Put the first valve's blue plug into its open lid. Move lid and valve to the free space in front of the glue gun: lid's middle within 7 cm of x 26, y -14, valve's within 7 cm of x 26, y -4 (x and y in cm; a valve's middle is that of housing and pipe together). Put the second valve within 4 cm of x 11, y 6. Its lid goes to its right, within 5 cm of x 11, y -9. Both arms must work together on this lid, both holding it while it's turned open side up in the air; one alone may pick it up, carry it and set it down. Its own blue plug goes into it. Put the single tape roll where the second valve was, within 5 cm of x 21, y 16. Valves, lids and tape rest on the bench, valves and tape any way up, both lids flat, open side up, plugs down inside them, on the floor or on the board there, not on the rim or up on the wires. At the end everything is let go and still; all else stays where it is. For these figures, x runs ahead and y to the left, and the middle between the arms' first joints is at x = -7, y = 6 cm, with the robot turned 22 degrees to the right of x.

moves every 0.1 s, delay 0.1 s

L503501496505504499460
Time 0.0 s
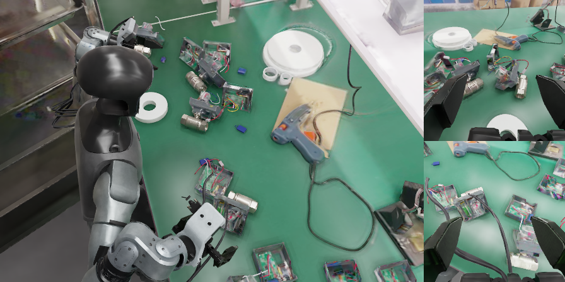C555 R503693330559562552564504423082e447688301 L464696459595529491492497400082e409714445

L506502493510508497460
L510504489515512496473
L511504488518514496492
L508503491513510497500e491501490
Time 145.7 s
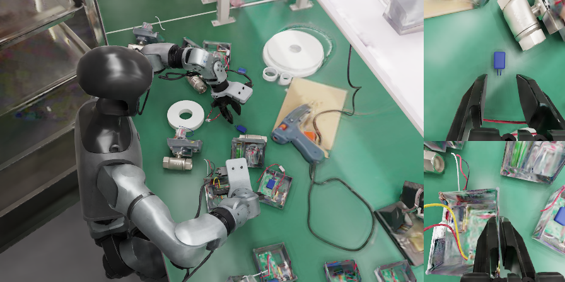C555 R512731377490574567599503512002e487675317 L517734434539588473443500418034e459691456

L501499503
L501500502
hold
hold
hold
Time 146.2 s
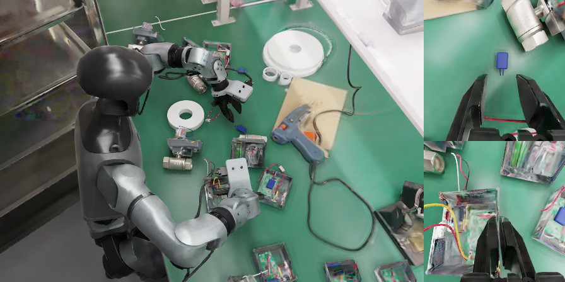C555 R512731377490574567599503512002e487675317 L517734435540588473444500417034e459691456

hold
R500506501499500502499
R500511502499500504499
R501514502499500505499
R500510501499500504499
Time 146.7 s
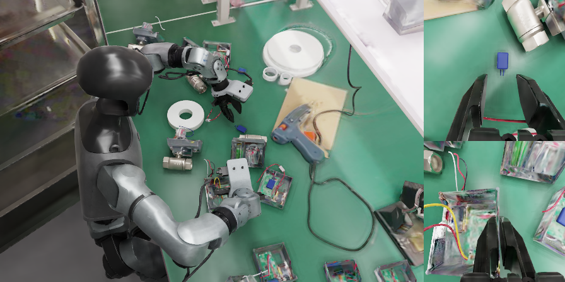C555 R513733377489574566599505512002e488676318 L517734435540588473444500417034e459691456

R500508500499500503499
R499507501499500503499
R499508501499500503499
R499507501499500503499
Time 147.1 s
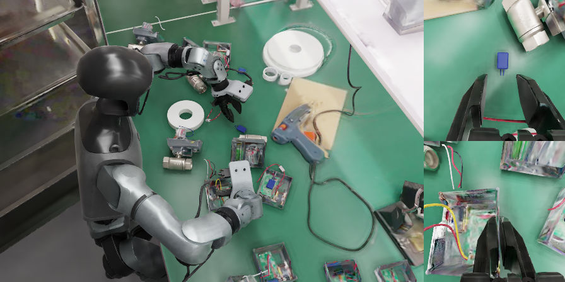C555 R513736378487574565599508512002e490678319 L517734435540588473444500417034e459691456

R499507501499500503499
R498507501499500504499
R499506500500500503499
R499503500500500502515
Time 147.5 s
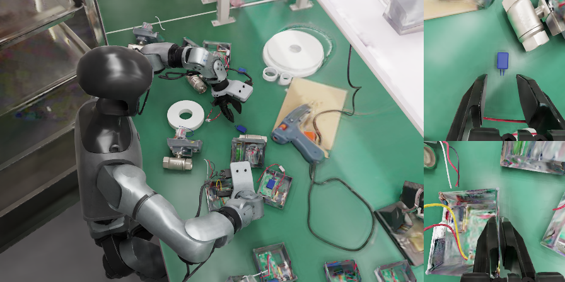C555 R513738378484574565599510512002e491680320 L517734435540588473444500417034e459691456

R498503500499500501515
R498502500499500501510
R498502500
hold
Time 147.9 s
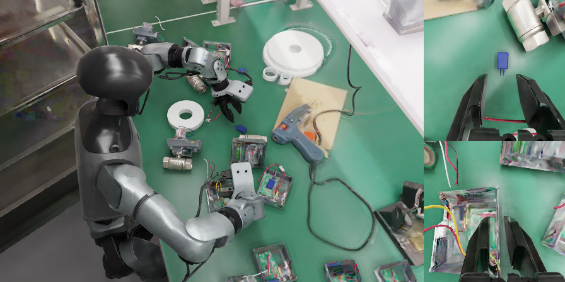C555 R513738378484575565599511511015e491680321 L517734435540588473444500417034e459691456

hold
R498501500
R498501501
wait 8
R501494497
R502489495
R502485493
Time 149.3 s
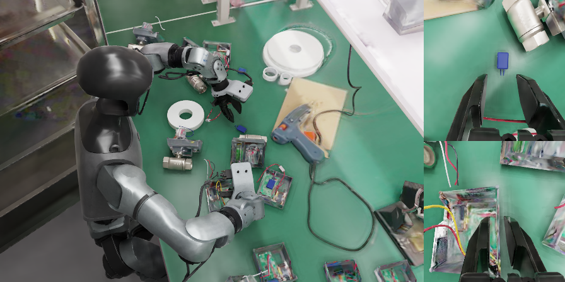C555 R513739378484575564599511511015e491680321 L517734435540588473444500417034e459691456

R501484493
R502484493
R502486494
R504487494499501500500 L501501499
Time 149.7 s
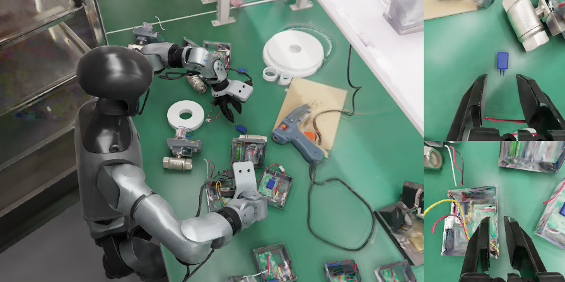C555 R514734375484575564599511511015e490677319 L517734435540588473444500417034e459691456

R508488493 L502503498
R510488492498502500500 L503505497
R511488492498503500500 L503506495
R512487491498503500500 L503507495500502500500
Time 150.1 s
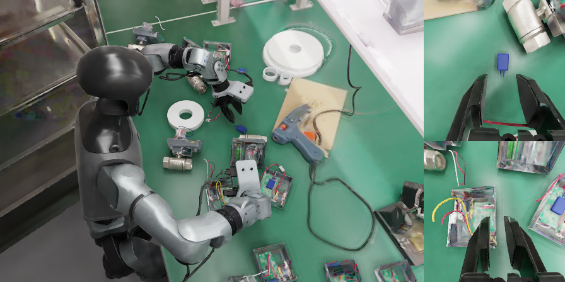C555 R516729373484576563599512511015e489675319 L518735435540588473444500417034e459691455

R512487490498503500500 L503507495
R513487490498503499500 L503507496
R511489491498503499500 L502506497
R511490492498503499500 L502506498
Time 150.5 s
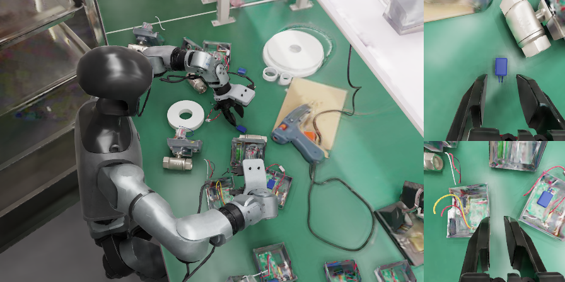C555 R519725371485577562599513507015e489673319 L519737433540587472444499417034e460693455

R511489491498504499500 L502506498
R513488491498504499500 L502506498
R512488491498504499500 L502505499
R512488491498503499500 L502505498
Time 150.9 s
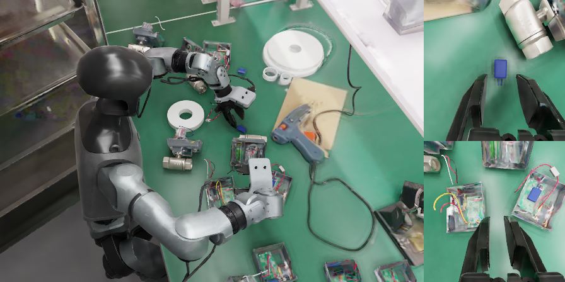C555 R522722368488579561599513503015e489672319 L519738433540587472444499417034e461693454

R510489493498503499500 L502505499
R510490493498503499500 L502505498
R509492494498502499500 L502504499
R509493494498502499500 L501504499
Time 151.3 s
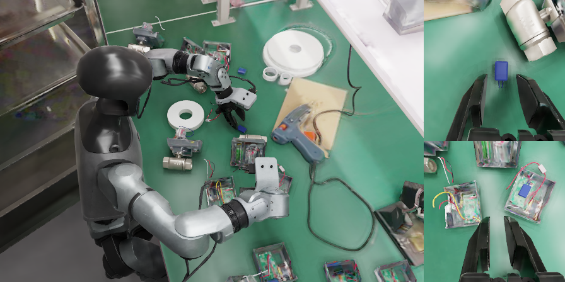C555 R525718366490580559599513500015e489670320 L520739432540587472444499417034e461694454

R508493495 L501504499
R506494496 L501503498
R505494496499502500500 L501503498
R505494496 L501504499
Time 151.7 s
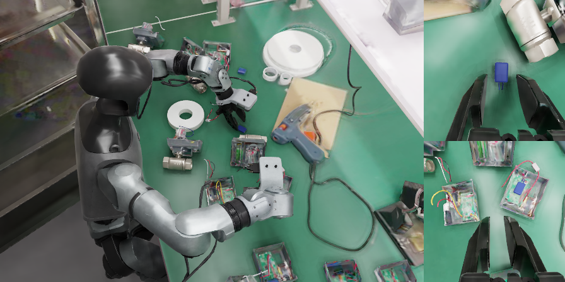C555 R527716365491581558599513498015e489670320 L520740432540587472444499417034e462694453

R505494497 L502504499
R505495497499501499500 L502504499
R505495497 L501504498
R505495497499502499500 L501503498
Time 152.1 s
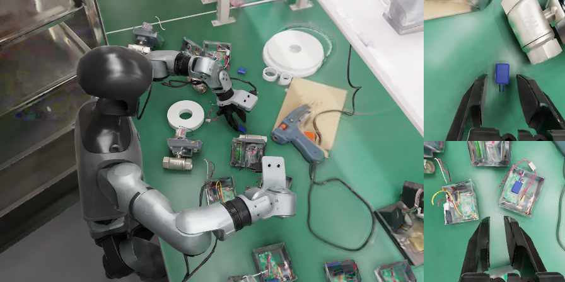C555 R528715364491581558599513497015e489670321 L521741432540587472444499417034e462695453

R505495497 L501503498
R504495497 L501503499
R504496497 L501504499
R504495497 L501504499
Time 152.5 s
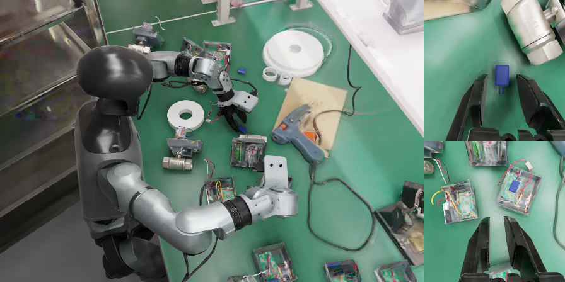C555 R529714364492581558599513495015e490669321 L521741432540587472444499417034e462695453

R505495497499501499500 L501504498
R505495498 L501503499
R504496498 L501503499
R504496497500502499500 L501503499
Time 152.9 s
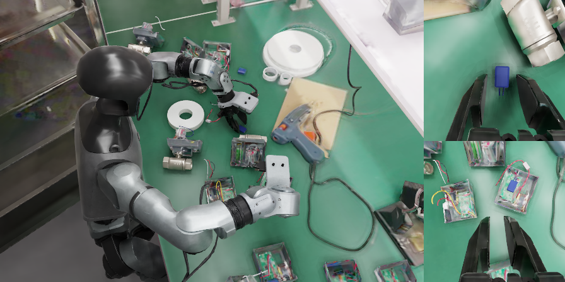C555 R530713363492582557599513495015e490669321 L521742432540587472444499417034e463695452

R504496497 L501503498
R503496498 L500503498501501501466
R503497498 L500502499501501501466
R502497498 L500502499501501501481
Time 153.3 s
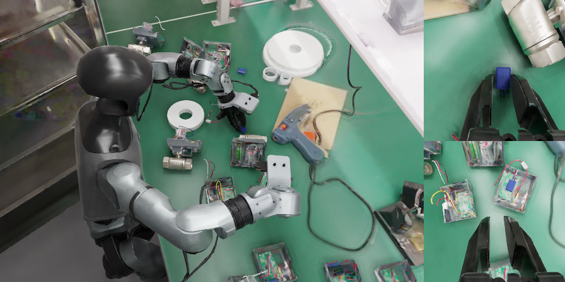C555 R530712363493582557599513494015e490669321 L522743431540587472444499417019e463696452

R502498498 L500501499501501500483
R502498498 L500501499501501500483
R502498498 L500501499501501500483
R502498498
R502498498
R502498498
R502498498
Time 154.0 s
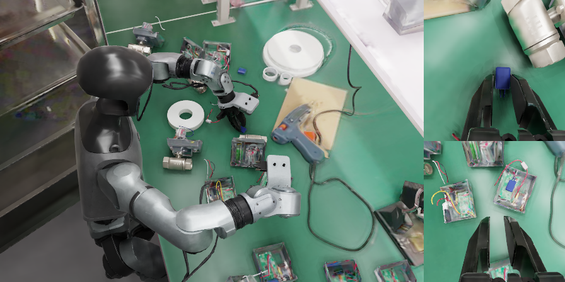C555 R530712363493582557599513494015e490669321 L522743431540587472444499417019e463696452

R502498499
R502499499
hold
hold
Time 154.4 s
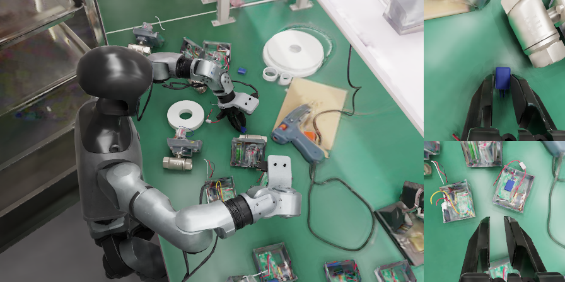C555 R531712362494582557599512493015e490669321 L522743431539588472443499418019e463696452

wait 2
L500495499
L500489498
L500483498
L500479497
L500478498
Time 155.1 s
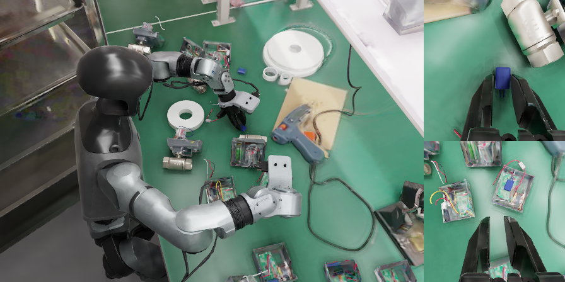C555 R531711362494582557599512493015e490669321 L522740432539588474443501418019e464694452

L500482498
L500482497
L499481496498501499490
L499478495497501499490
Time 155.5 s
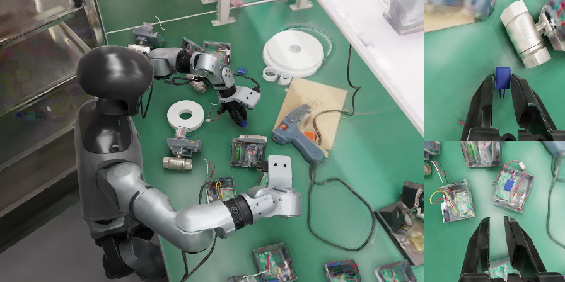C555 R531711362494582557599512493015e490669321 L522736431539589475444501417019e464692452

L499478495497501499490
L499478495
L499479495
L499483496
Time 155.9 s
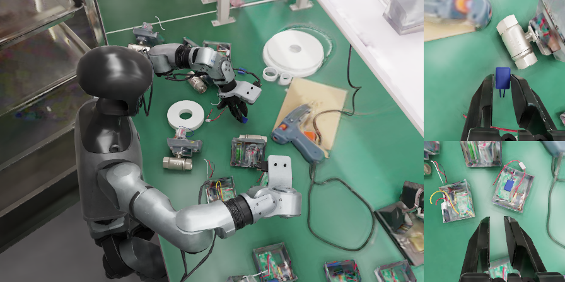C555 R531711362494582557599512493015e490669321 L522730430539588474443501418019e465689452

L498485493498502499490
L498485488497503498490
L498484485497503497490
L498484485497503497490
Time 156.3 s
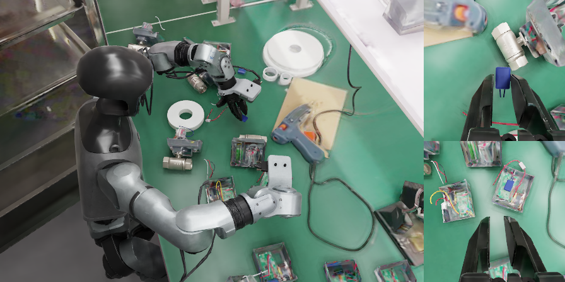C555 R531711362494582557599512493016e490669321 L521725428539588472441500419019e466686452

L498483483496503498490e501489500
L498483484497503498490e500487500
L497487485496503499490
L497493486497503499490
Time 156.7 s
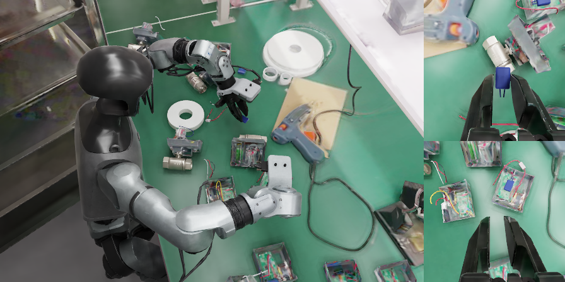C555 R531711362494582557599512493016e490669321 L521720423541586469439501421019e466684451

L497493484497503498490
L497493480496504497490
L496494479496504498490
L496495480496504498490e500496500
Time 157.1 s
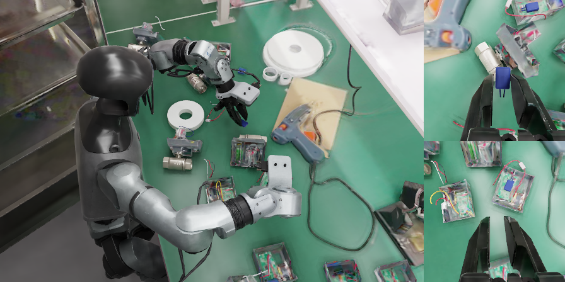C555 R531711362494582557599512493016e490669321 L520720419541585467437500423019e467684451

L496494480496504498490e500493500
L496496480496505498490
L497496481496504499490
L497495481497504498490
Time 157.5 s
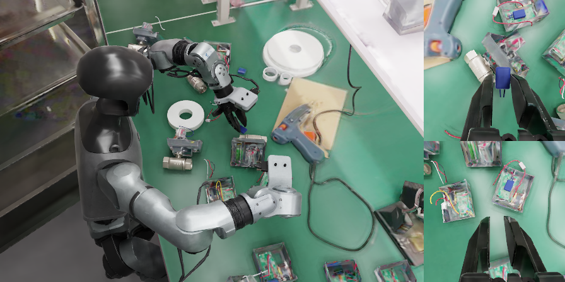C555 R531711362494582557599512493016e490669321 L520719412542583463433500426019e467684450

L496496480496504498490
L496495480496504498490
L496496480496504498490e501497499
L497495479496504498490e501496499
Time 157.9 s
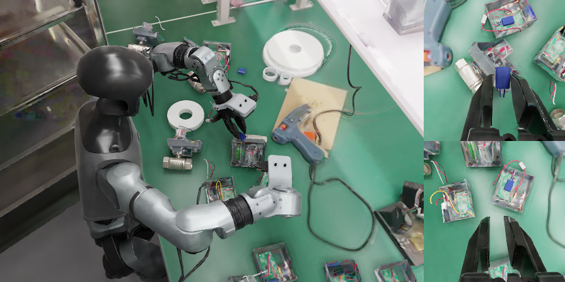C555 R531711362494582557599512493016e490669321 L519719407542581459430500428019e469685449

L496497480496505498490
L496497480496504498490
L496496481496504498490
L495497481496504499490
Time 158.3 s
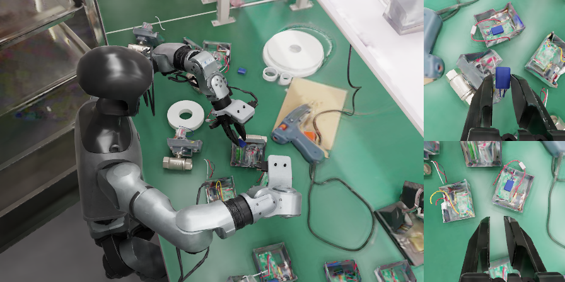C555 R531711362494582557599512493016e490669321 L518719401542579456427500432019e470684448

L496497482496504498490
L495498481496504498490
L495498480496504498490
L495498480496504498490
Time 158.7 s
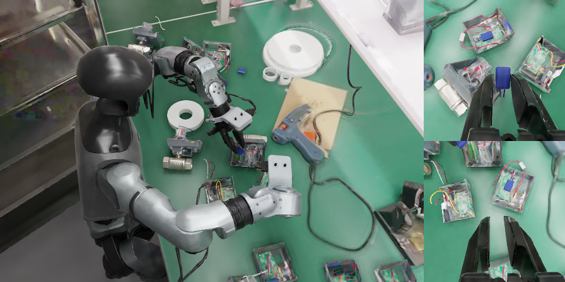C555 R531711362494582557599512493016e490669321 L517720395541578452424501435019e471686447

L495498480496503499490
L495498481496503499490
L495498483496503499490
L494502487497503499490
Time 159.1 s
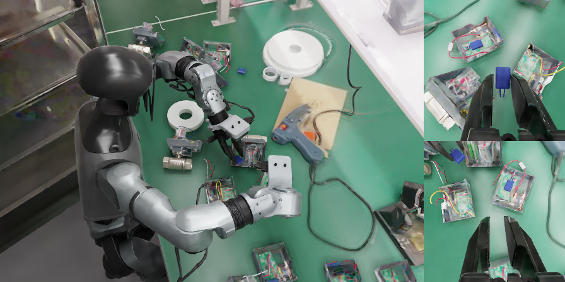C555 R531711362494582557599512493016e490669321 L516720389541575449422501438019e472688445

L492506489497502499490e500515497
L491509489498502500490e500518496
L492506490498502499490
L496504493499501497490
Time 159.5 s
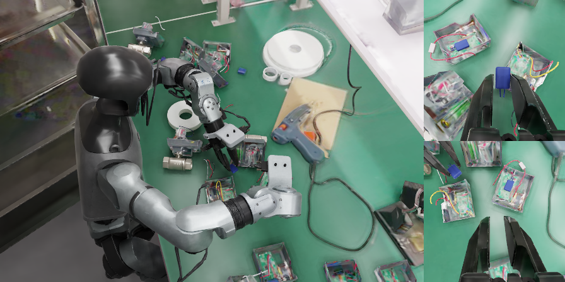C555 R531711362494582557599512493016e490669321 L512724385539575446420498440019e473693443

L495505493
L495504493
L495504494498501499490
L495504494
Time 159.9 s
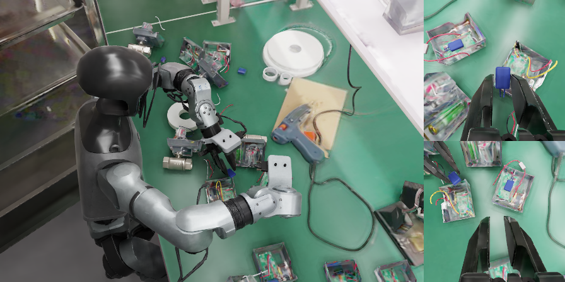C555 R531711362494582557599512493016e490669321 L511726383540574446420500441019e472696443

L496504494
L497502495
L497501497
L497502497
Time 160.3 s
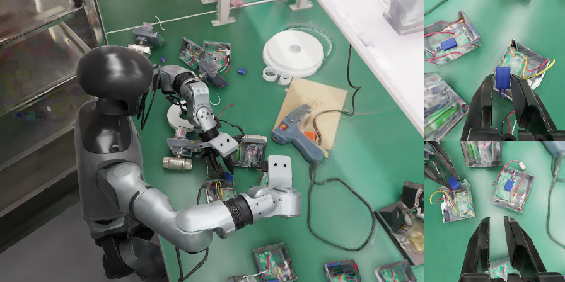C555 R531711362494582557599512493016e490669321 L510728381540573445419500441019e472698442

L496503497
L497503497
L497502498
L497502498499501499490
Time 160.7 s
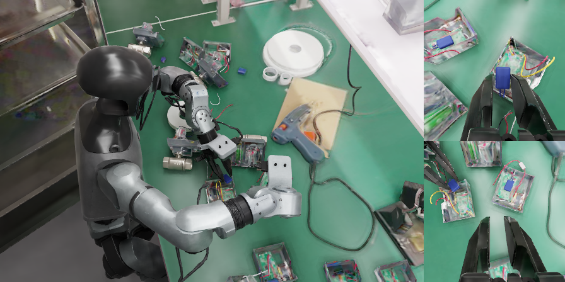C555 R531711362494582557599512493016e490669321 L509730381540573445419500441019e471699442

L497501498e498508498
L498501498e498508498
L499500499
L499500499
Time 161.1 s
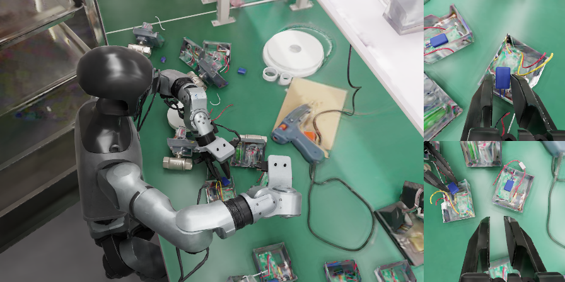C555 R531711362494582557599512493016e490669321 L508731380539573444419500442019e471701442

L498501498
L498501497
L498501497
L497501497
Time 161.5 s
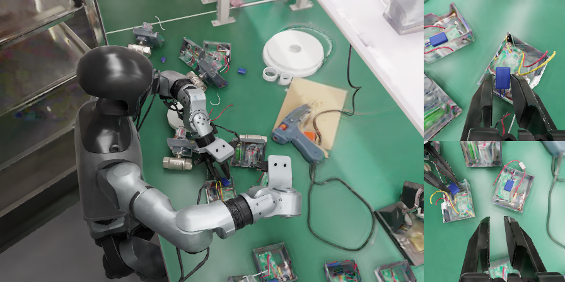C555 R531711362494582557599512493016e490669321 L507732380540573445419500441019e470702442

L497501498
L498500498
L498499498
L499498499
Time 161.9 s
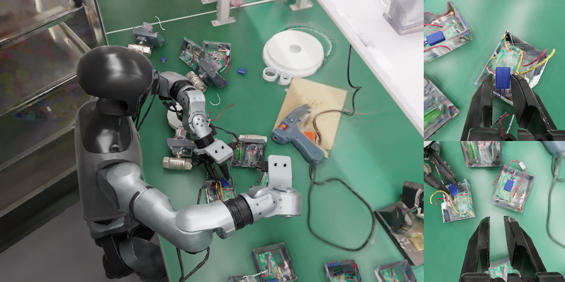C555 R531711362494582557599512493016e490669321 L507733380540573445419500442019e470703442

L499498499
L498498499
L498499499
L499498499
L499498499
L499498499
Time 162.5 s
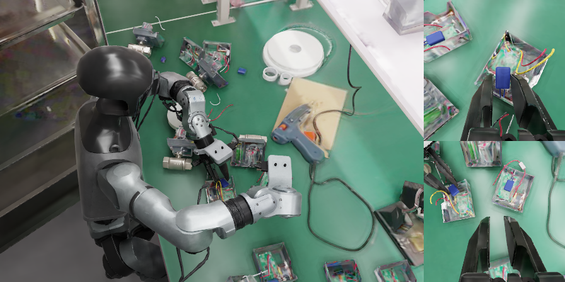C555 R531711362494582557599512493016e490669321 L507733379540573445419500442019e470703441

L499498499
L499498499
L499498499
L499498499
L497501498498497500490
L496504497498494500490
L495503496498494500490
L497502494499497501490
L499503494499498501490
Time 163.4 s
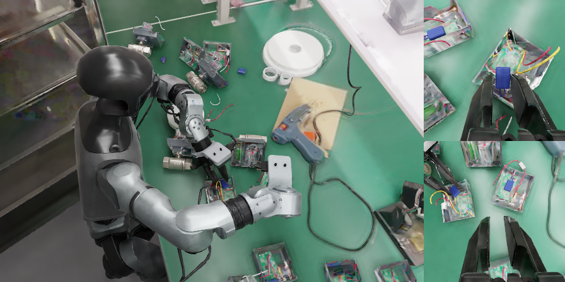C555 R531711362494582557599512493016e490669321 L506735379545572447423501436019e469706441

L500505495
L501504496
L502504497
L502504498
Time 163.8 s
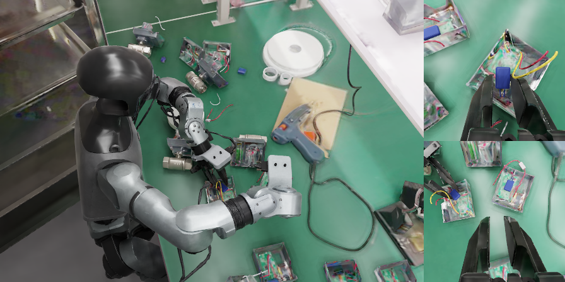C555 R531711362494582557599512493016e490669321 L506736378545573448424500436019e470707439

L501504497
L501503497
L502503498
L502503497
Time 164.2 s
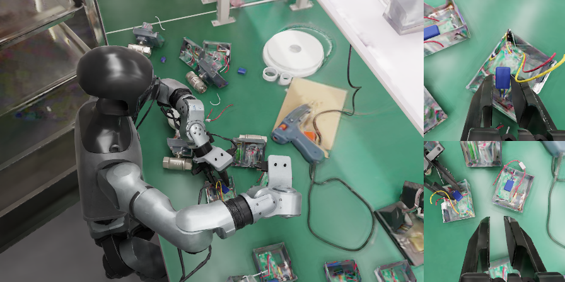C555 R531711362494582557599512493016e490669321 L507737377545573448424501435019e470707439

L502503497
L501503497
L501503498
L501504497
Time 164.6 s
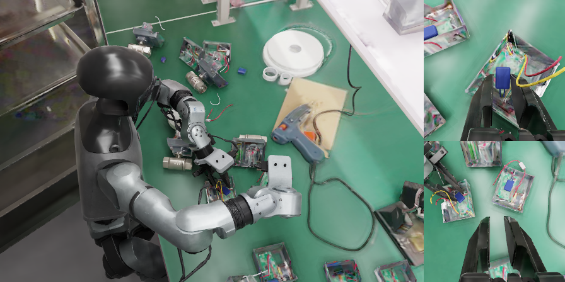C555 R531711362494582557599512493016e490669321 L508738376545573448424501435019e470707438

L502504497
L501503497
L500502499500499500514
L499502500500499501507
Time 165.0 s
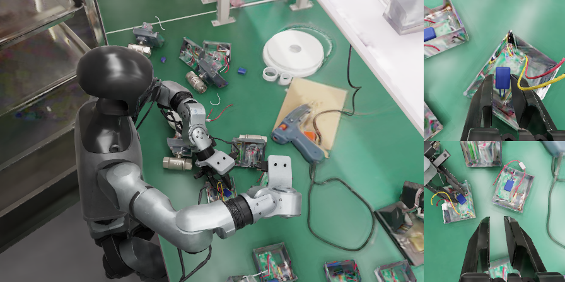C555 R531711362494582557599512493016e490669321 L509739375545572448424501435019e470708437

L499502500
hold
hold
hold
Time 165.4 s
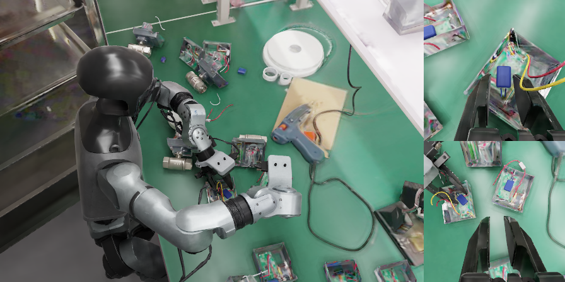C555 R531711362494582557599512493016e490669321 L509739376546572448425501434025e470708437

L498500499
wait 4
R500500500500500500540 L497495503
R500500500500500500540 L494491506
R500500500500500500530 L491487507
R500500500500500500511 L491487508
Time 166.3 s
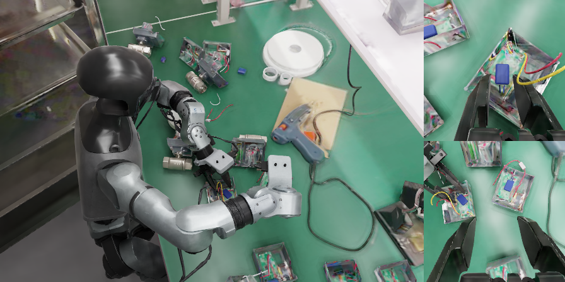C555 R531711362494582557599512493053e490669321 L508738377545572448424500434025e470708438

L491487509
L494489507
L496489509501500498500
L498489511501500497500
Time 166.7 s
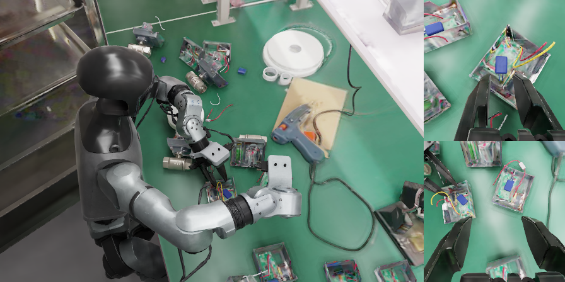C555 R531711362494582557599512493060e490669321 L505734379545573448425500434025e468706441

L499489514502499496500
L500488514502499496500
L500488514501499496500
L500488515501499497500e494498508
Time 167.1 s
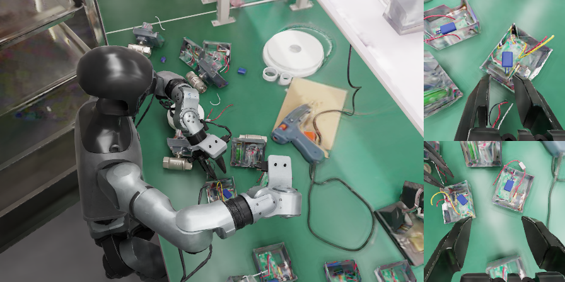C555 R531711362494582557599512493060e490669321 L505731384549572450425504433025e467705444

L499489513501500497500e495498507
L499491514502499497500
L500491515503499496500
L501492516503498496500
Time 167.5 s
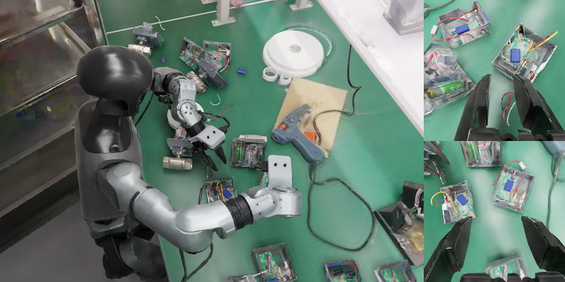C555 R531711362494582557599512493060e490669321 L505728389552570452426508433025e465703447

L501492516503498496500
L501492515503499496500
L501492516503499496500
L501492516503499496500
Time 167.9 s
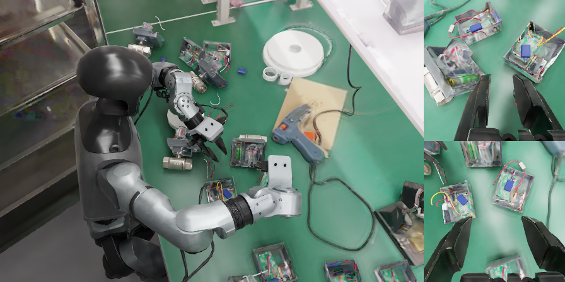C555 R531711362494582557599512493060e490669321 L506725394557570456428515432025e463701450

L502493514502498496500
L501493514503498496500
L502493516504498496500e491488510
L501493518505498496500e490486511
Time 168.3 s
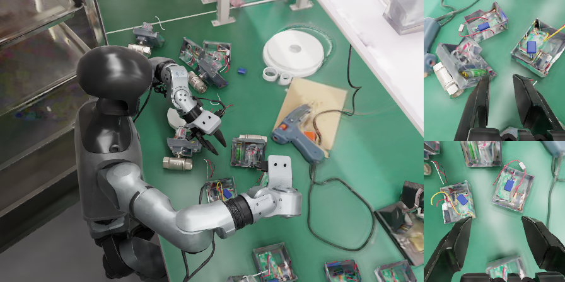C555 R531711362494582557599512493060e490669321 L505722399559569458430519431025e460699453

L502492517504498496500
Re500495502 L501493516504498496500
Re500495502 L502490517504497495500
R499502499 L502491517505497495500
